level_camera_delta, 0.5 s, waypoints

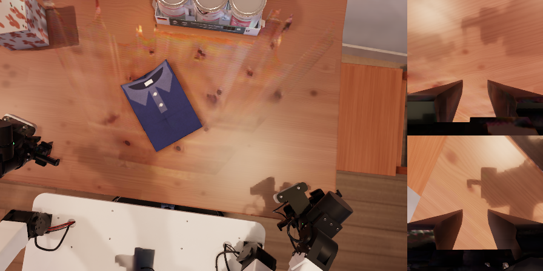R 278 875 -115, 21 94 26, -81 32 -50, 32. L -415 872 36, 12 94 31, -92 -2 40, 32. Camera 976, 1 100 6, 100 -1 0

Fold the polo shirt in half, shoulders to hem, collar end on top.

R501500500500499500501 L484500488503496507501
